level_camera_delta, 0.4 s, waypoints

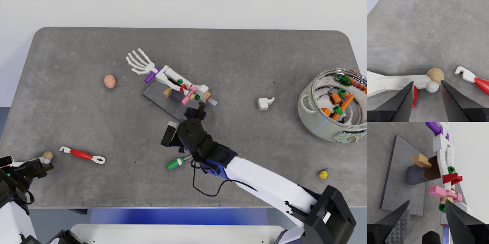R 21 744 378, -22 51 83, 36 -75 55, 39. L -453 842 255, -16 67 72, 95 -9 29, 30. Camera 928, 2 90 43, 100 -2 0

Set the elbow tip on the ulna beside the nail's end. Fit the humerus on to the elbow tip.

R557585514465517530501 L494524456491495510501
